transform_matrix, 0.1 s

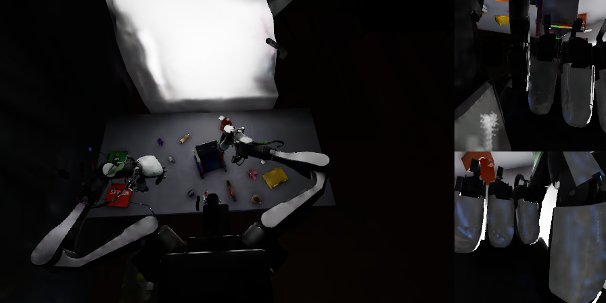R 436 -30 140, -1 86 -52, -94 16 29, 0, tips 40 85 66, 40 60 72, 24 76 9, 40 74 -4, 55 73 -17. L 233 262 181, -55 -21 -81, 62 -75 -23, 35, tips 32 -102 74, 32 -40 76, 19 -71 12, 33 -72 -1, 47 -71 -13. Camera -169 -33 1194, 48 -3 -88, -4 -100 1
right matrix: -0.334 -0.943 -0.014 0.436 -0.492 0.161 0.855 -0.030 -0.804 0.292 -0.518 0.140; gripper: 0.000; thumb: 0.040 0.085 0.066; index: 0.040 0.060 0.072; middle: 0.024 0.076 0.009; ring: 0.040 0.074 -0.004; little: 0.055 0.073 -0.017
left matrix: 0.562 0.619 -0.548 0.233 0.626 -0.752 -0.208 0.262 -0.541 -0.226 -0.810 0.181; gripper: 0.035; thumb: 0.032 -0.102 0.074; index: 0.032 -0.040 0.076; middle: 0.019 -0.071 0.012; ring: 0.033 -0.072 -0.001; little: 0.047 -0.071 -0.013

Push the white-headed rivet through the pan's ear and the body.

right matrix: -0.356 -0.934 -0.007 0.439 -0.501 0.184 0.845 -0.035 -0.788 0.305 -0.534 0.129; index: 0.040 0.061 0.072
left matrix: 0.552 0.640 -0.533 0.272 0.608 -0.747 -0.268 0.253 -0.570 -0.177 -0.802 0.182; gripper: 0.041; thumb: 0.032 -0.101 0.073; index: 0.032 -0.041 0.076
